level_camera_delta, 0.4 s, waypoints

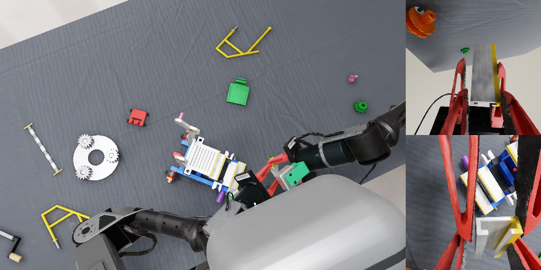R 184 761 99, -61 79 -10, -53 -31 79, 34. L 165 734 80, 59 52 62, -57 -27 77, 25. Camera 923, 0 97 23, 100 0 0

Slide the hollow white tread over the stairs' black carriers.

R503498500500500499499 L478503493488488487475
